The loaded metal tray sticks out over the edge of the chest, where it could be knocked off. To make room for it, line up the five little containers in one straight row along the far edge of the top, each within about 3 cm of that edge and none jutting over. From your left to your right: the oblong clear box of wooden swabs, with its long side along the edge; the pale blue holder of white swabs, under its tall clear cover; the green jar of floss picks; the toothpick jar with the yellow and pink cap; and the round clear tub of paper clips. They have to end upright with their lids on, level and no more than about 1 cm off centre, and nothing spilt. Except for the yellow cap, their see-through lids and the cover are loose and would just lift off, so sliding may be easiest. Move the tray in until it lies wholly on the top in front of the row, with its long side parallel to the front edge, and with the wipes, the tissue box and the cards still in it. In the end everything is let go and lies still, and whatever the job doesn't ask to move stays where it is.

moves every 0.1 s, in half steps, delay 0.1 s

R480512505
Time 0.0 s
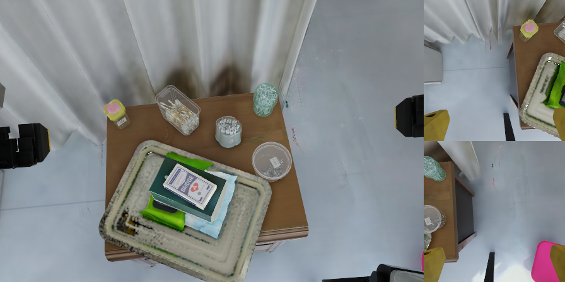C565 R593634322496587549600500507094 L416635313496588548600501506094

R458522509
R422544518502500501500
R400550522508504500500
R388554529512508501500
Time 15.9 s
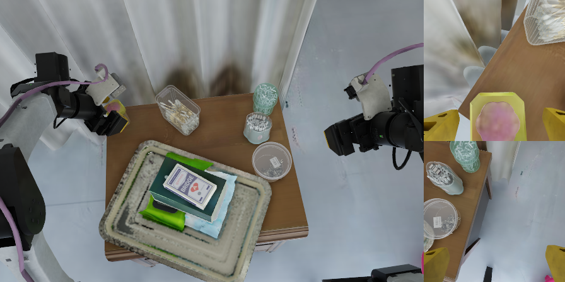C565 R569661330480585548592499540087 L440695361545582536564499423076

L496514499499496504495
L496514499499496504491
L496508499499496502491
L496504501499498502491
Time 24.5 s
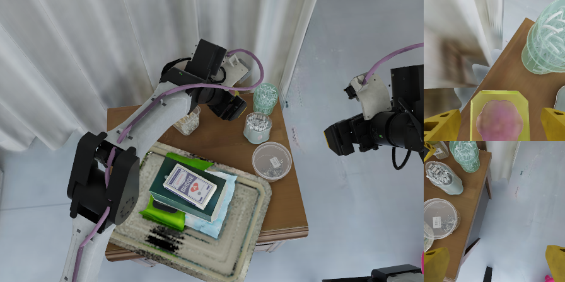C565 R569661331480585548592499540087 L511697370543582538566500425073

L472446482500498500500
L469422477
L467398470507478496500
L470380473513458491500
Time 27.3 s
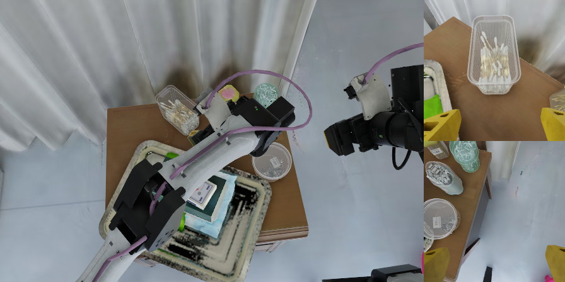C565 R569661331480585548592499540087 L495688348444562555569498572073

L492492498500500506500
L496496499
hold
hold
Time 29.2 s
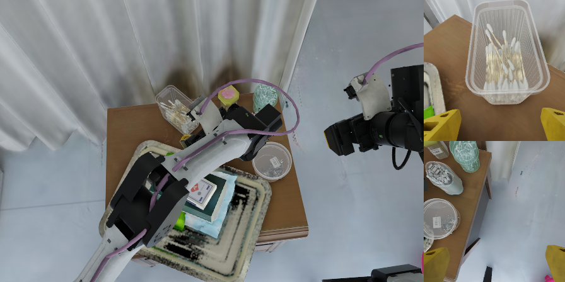C565 R569661331480585548592499540087 L489699350440559554569503572073

L480526534504502495500
L484520529
L486516527
L490508520
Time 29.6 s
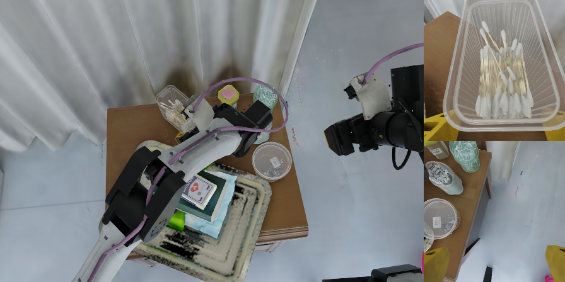C565 R569661331480585548592499540087 L486703354441559555569502572073

L492504514
L493504509501500498495
L492502506501500498495
L492502506501500498491
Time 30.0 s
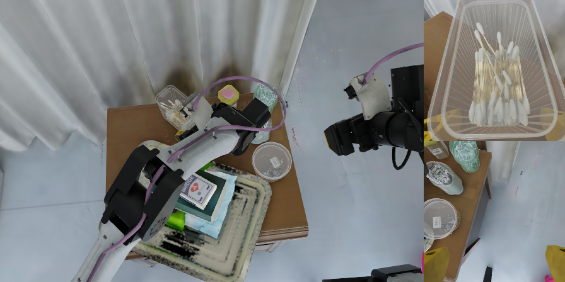C565 R569661331480585548592499540087 L486704355442559556569500572070

L492502506501500498491
L494498507501498498491
L496494505501498498491
L499494502501500498491
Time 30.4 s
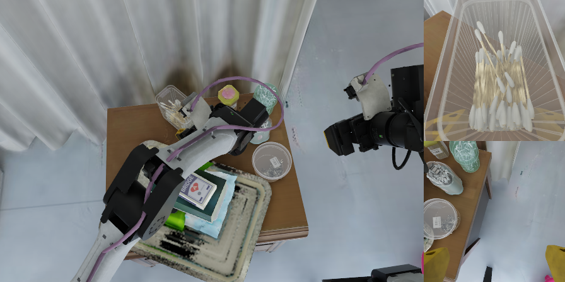C565 R569661331480585548592499540087 L485705356442559555569501572058

L501494502501500498491
L501494502501500498495
L501494502501500498495
L500478500501500498495
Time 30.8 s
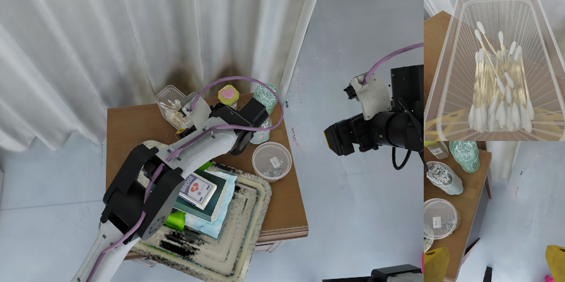C565 R569661331480585548592499540087 L484705356442559555569501572057

L500462500501500498506
L500448500
L500436500
L501438502
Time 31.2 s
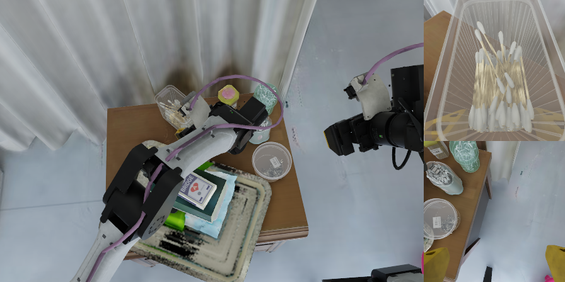C565 R569661331480585548592499540087 L484704356442560554569502572057

L501444502
L501456502506500500500
L501462502
L501464502506500500500
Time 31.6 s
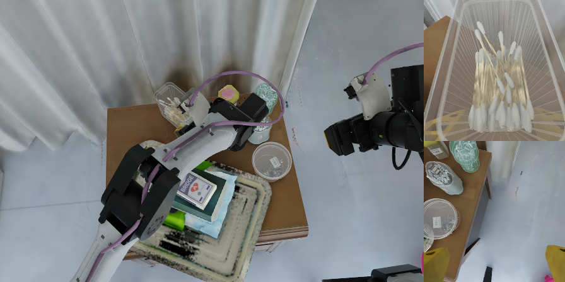C565 R569661331480585548592499540087 L484701356442561554569502572057

L503464503507500498500
L501468502507500498500
L501474502506500500500
L501484502
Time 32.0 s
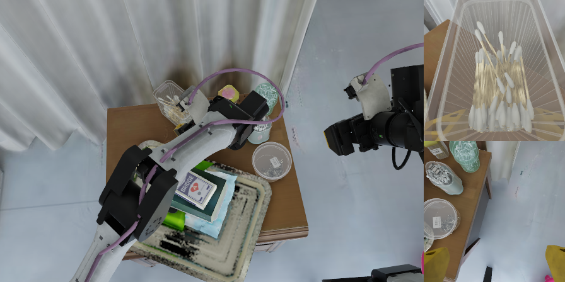C565 R569661331480585548592499540087 L484698356442561555569501572057

L499496502
hold
hold
hold
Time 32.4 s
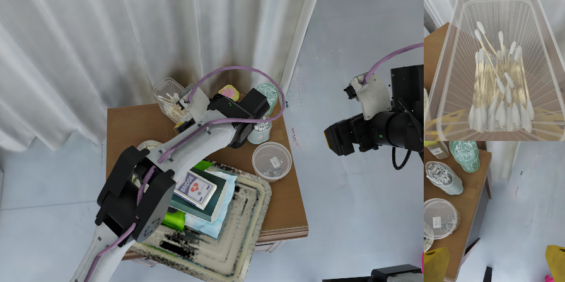C565 R569661331480585548592499540087 L485697356443561555569500572057

hold
hold
L500504500
L500506500
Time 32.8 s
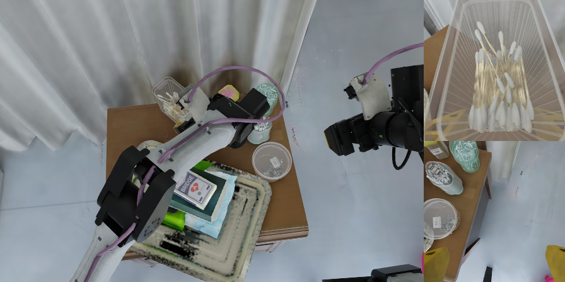C565 R569661331480585548592499540087 L484696356442560556569500572057

L501506498
L501506498
L492484498498504499500
L482462497500508500500
L468438497500522500500
L456414502503534497500
L453416512505546495500
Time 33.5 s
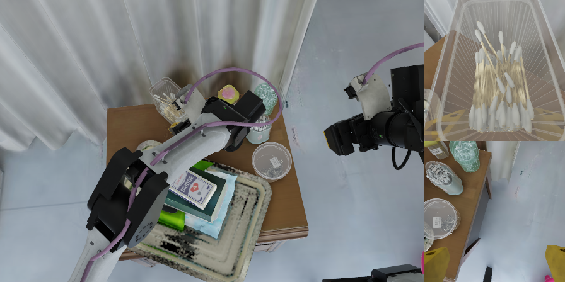C565 R569661331480585548592499540086 L481693354443559557573504568057

L463434523507554491500
L476466527505562491500
L488486530503568490500
L495492532503572490500
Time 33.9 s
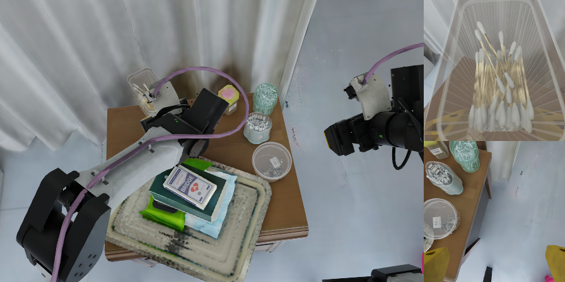C565 R569661331480585548592499540086 L468684352455559567585506552057

L501486534508574488500
L505478535510576486500
L507472533513576485500
L510470532514576485500
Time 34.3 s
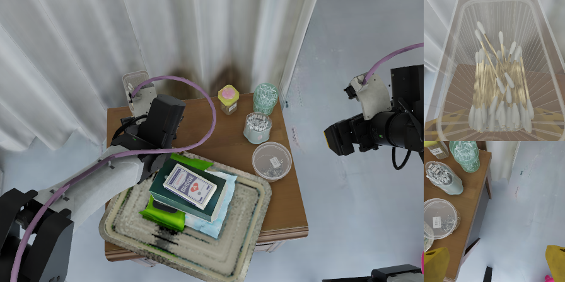C565 R569661331480585548592499540086 L460687352475564572596508526057

L513468528516576486500
L514468525516576486500
L514466523518576486500
L513464520518576486500
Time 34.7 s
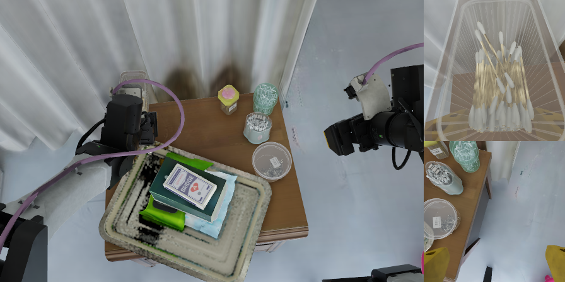C565 R569661331480585548592499540086 L453688353496567574600505500057

L514462516520578487500
L515460514520578487500
L514460510520580487500
L514462510520582487500
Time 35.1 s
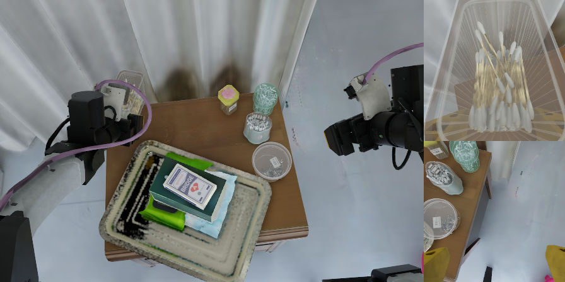C565 R569661331480585548592499540086 L446688354517568572597503475057

L512464510518584486500
L513472514518586486500
L514484508514586487500
L520494503512586487500
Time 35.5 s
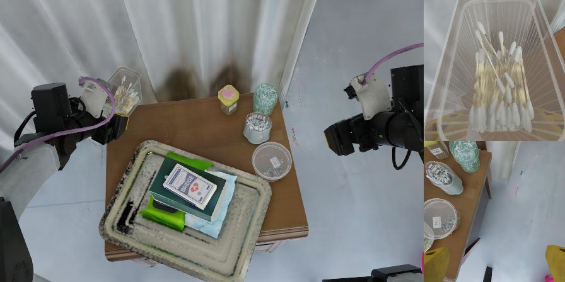C565 R569661331480585548592499540086 L440687356537566565586502449057

L521496500511584484500
L523498498511580482500
L522500496512576480500
L525502492510570478500
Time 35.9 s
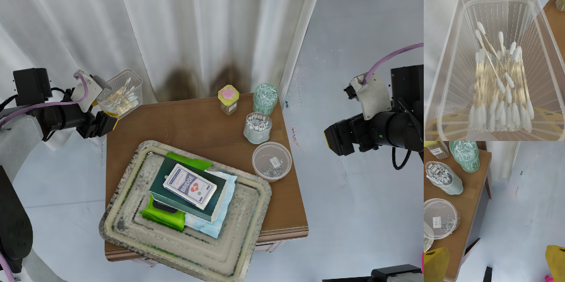C565 R569661331480585548592499540086 L437689359555568549566502425057

L525502492508566477500
L525502490507560475500
L523500492508556473500
L524502490506550472500
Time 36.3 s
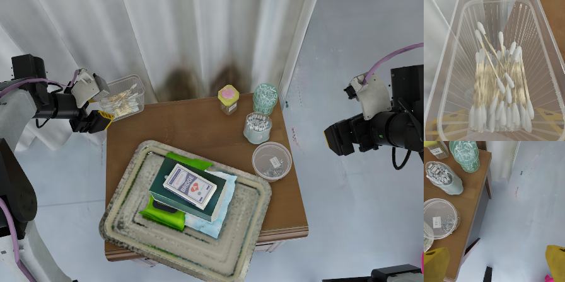C565 R569661331480585548592499540086 L436692361565569532542502409057

L522504489504546472500
L522508489502540471500
L522510489500536469500
L522516487498528468500
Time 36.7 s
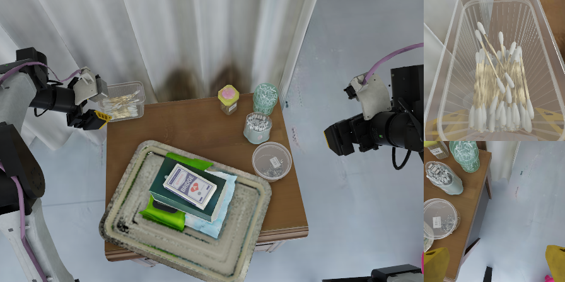C565 R569661331480585548592499540086 L435696362570570517521503402057

L522522487498520468500
L524518488498512468500
L525514492500504471500
L523508500502500471500
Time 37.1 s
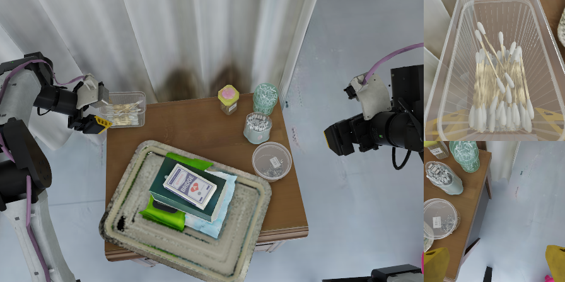C565 R569661331480585548592499540086 L435702361572569508510501401057

L520510502501498473500
L520510502501498473500
L520510502499498473500
L520510502499496473500
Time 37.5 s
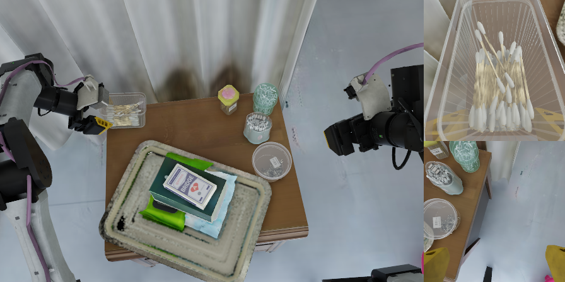C565 R569661331480585548592499540086 L435702361573568507508502400057

L520508502499496473500
L520508502499496475500
L520508502499496475500
L518506501498496477500
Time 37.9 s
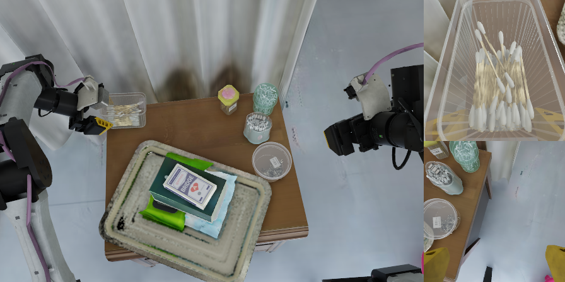C565 R569661331480585548592499540086 L435703361574566507509501400057

L516500500499498481500
L514496502502500486500
L510492501503500490500
L508490502502500494500
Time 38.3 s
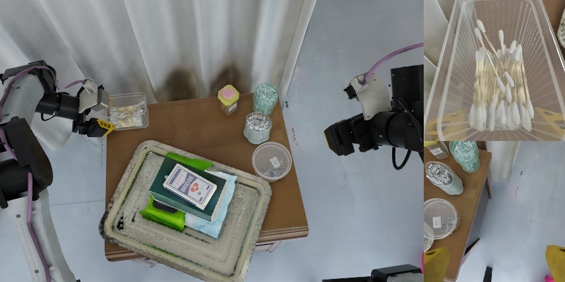C565 R569661331480585548592499540086 L437705361579561508510500400057

L506490502
L506490502
L504490501
L504490501
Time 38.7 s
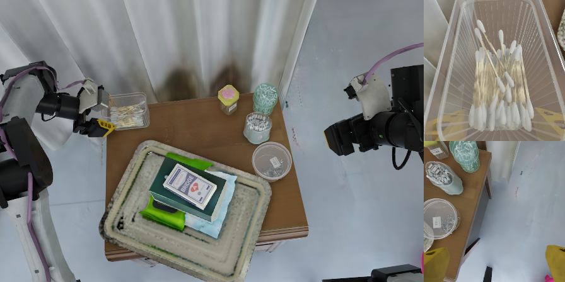C565 R569661331480585548592499540086 L437704361579560508510500400057

L501492502
L500492500
L500494500
L500494500
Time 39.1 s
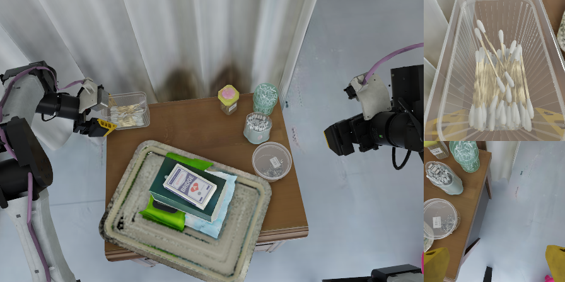C565 R569661331480585548592499540086 L437704361580559508510500401057

L500494500
L499494502
L499494502
L499496502
L499496502
L499496502
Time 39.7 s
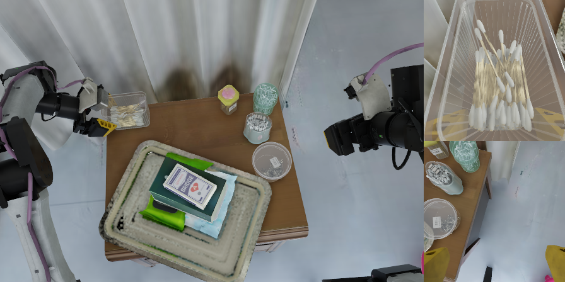C565 R569661331480585548592499540086 L437704361580559508510500401057

L499496502502498501529
L499498502502500501529
L498500501501500502517
hold
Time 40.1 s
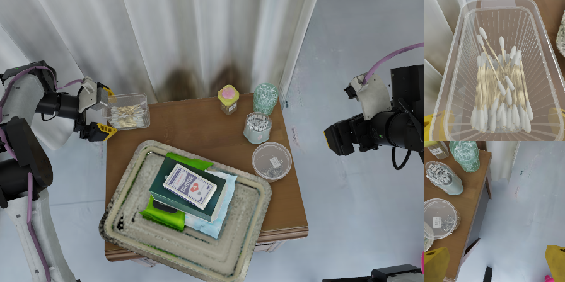C565 R569661331480585548592499540086 L437703361581558508510500401085

L496502501
hold
L482488499
L468474497
R492502514501488502500 L454458493
R482502526501476502500 L439456487
R469504552505454504500 L447448473493496504500
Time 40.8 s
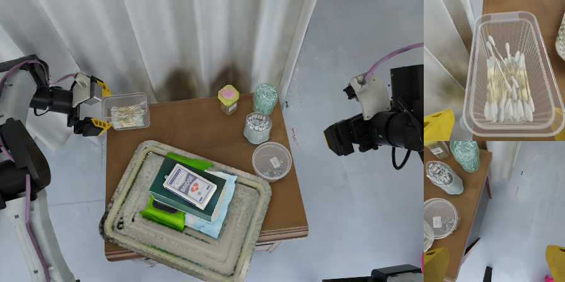C565 R569662331479586547591500541086 L434697363580558512511505401085

R456498575511436505500 L463446461487492503500
R448496589518424509500 L485426448484484504500
R441500594519416514500 L498386448489478509500
R437512591519410516500 L499358444494464515500
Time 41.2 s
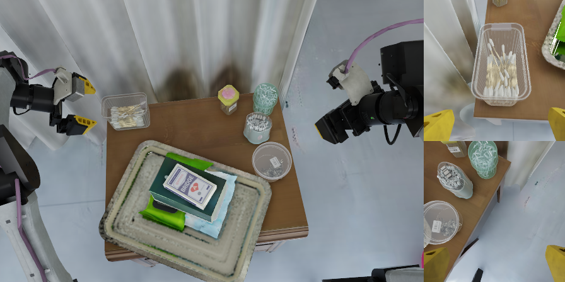C565 R563666342465585539576502564086 L429687358580559514517500401085

R436524588518408517500 L497356445495452519500
R435546577516408517500 L496404432490436522500
R435562569512408518500 L493448434485426523500
R438572559507410519500 L489490435481418524500
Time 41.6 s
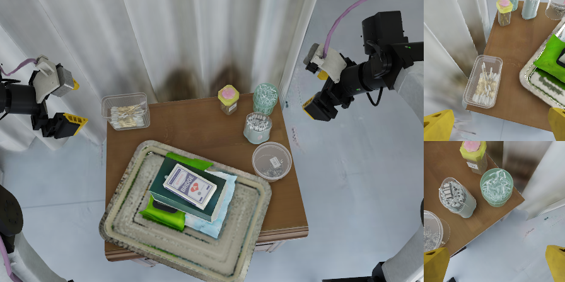C565 R555673359446581525543501590086 L431663345570565529538501407085

R441574554505414518500 L481506449483414524500
R452558530501428517500 L480512451483412524500
R460542508498442516500 L479512450483410524500
R472516480492460512500 L474508451482412520500
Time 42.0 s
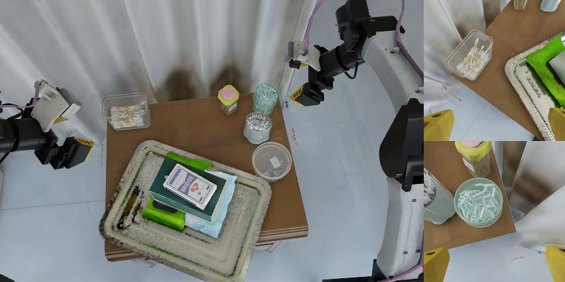C565 R548687373437577507507496600086 L433662329549576543570496428085

R481498470491476510500 L472508451483412518500
R489492466489486509500 L470510465484424514500
R490494470489492509500 L470512473486438513500
R490494476490494507500 L469512491491456510500
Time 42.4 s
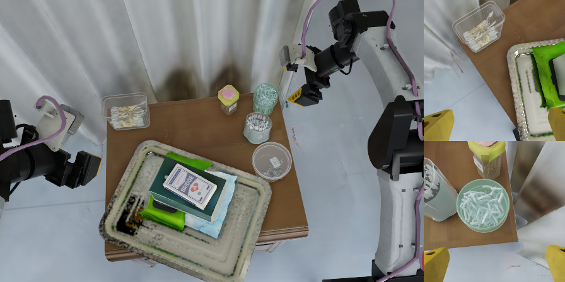C565 R546688373435576500495496600086 L434662319527583550590497457085

R491494481490496507500 L473514499493472509500
R492496483492498506500 L478512504496482507500
R494502490493500504500 L484510506498490508500
R498506493 L488508507500492508500
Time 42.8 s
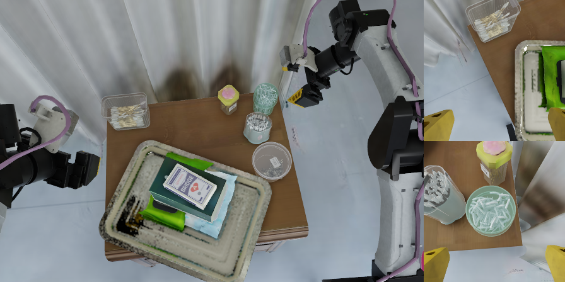C565 R545686371433574497493497600086 L432662318519585549595497469085

R500508494 L487508509500494508500
R501508498 L489506509502496507500
R500506500 L491504510
R500506500 L495502509
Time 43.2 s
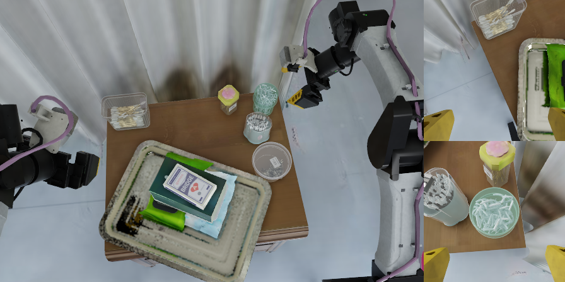C565 R545687370432573496493499600086 L431663318516586549596499471085

R500504500 L498500508
L501498504
hold
R502504501
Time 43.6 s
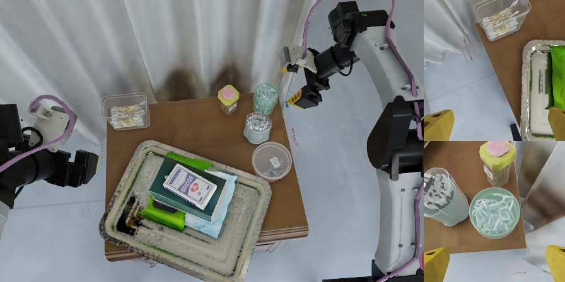C565 R545687370432573496493500600086 L430663319514585550596501472085

hold
hold
hold
hold
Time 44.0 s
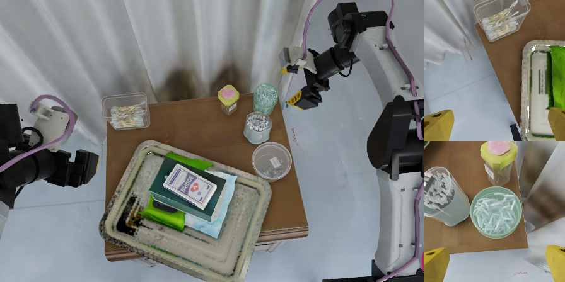C565 R545687370432573495493500600086 L430663319514585550596501472085

hold
R497522503
R491542502
R483564501
R474570505506498500500
R468562510511498499500
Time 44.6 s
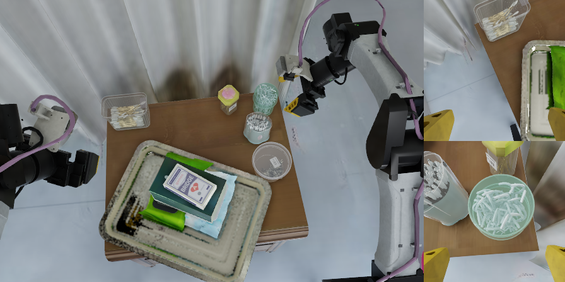C565 R544696368432573493493504600086 L430663319514585550596501472085

R465554515511500499500
R468542518511502499500
R472536517509502498500
R481530516506502500500
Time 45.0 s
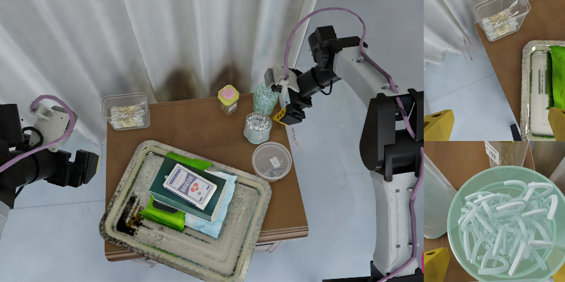C565 R538705368432573493492502600086 L430663319514585550596501472085

R486526513
R493518510
R496510507
R498504506502500499495
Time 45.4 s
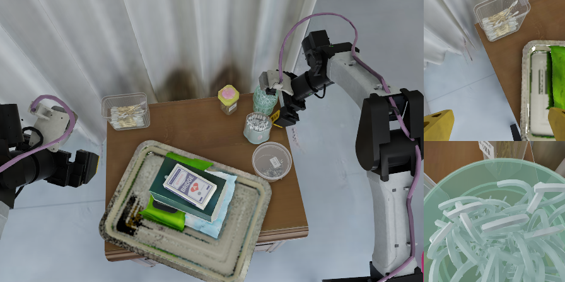C565 R536708369432573495493501600086 L430663319514585550596501472085

R501502504502500499495
R499502504502500499491
R499502504502500499491
R499502502502500499491
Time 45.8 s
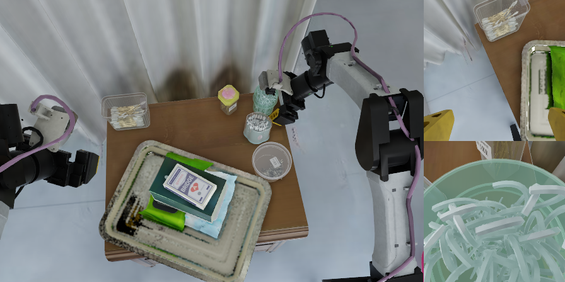C565 R535708369432573495493500600077 L430663319515585550596500472085

R502502501501500498491
R502502501501500498491
R502500501501500498491
R502500501501500498491
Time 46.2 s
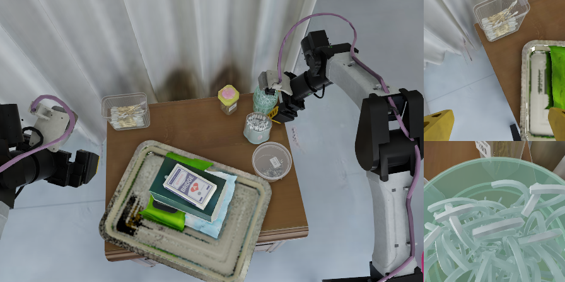C565 R535709369432573496493499600063 L430663319515585550596500472085

R500500500501500498491
R500498500500500500491
R500498500500500500491
R500498500500500500495
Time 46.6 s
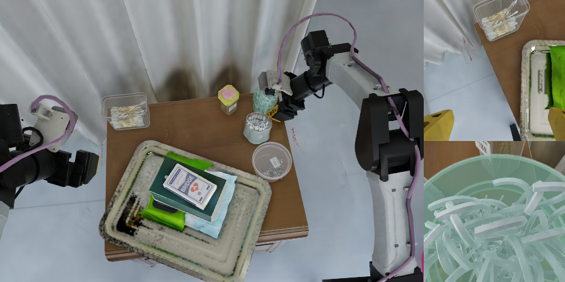C565 R535709369432573496493499600056 L430663318515585550596500472085

R500498500500500500495
R500482500500500500495
R500466500500500500506
R500452500
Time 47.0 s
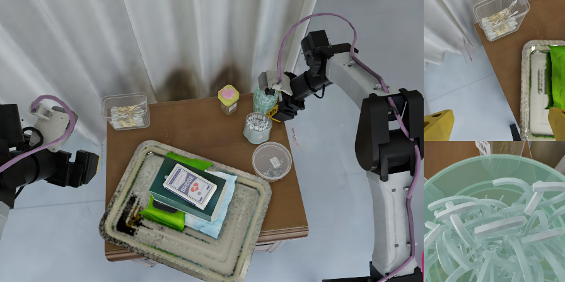C565 R535709369432574495493500600056 L430663318515585550596500472085

R500440500
R499446502
R498454501
R497458503
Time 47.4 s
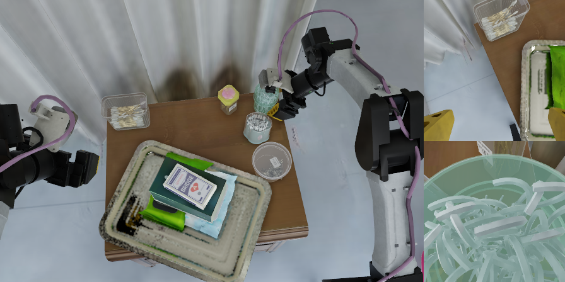C565 R536707369433574494493502600056 L430663318515585550596500472085

R498458506506500502500
R498458508508500502500
R496458507507500504500
R496462507507500504500
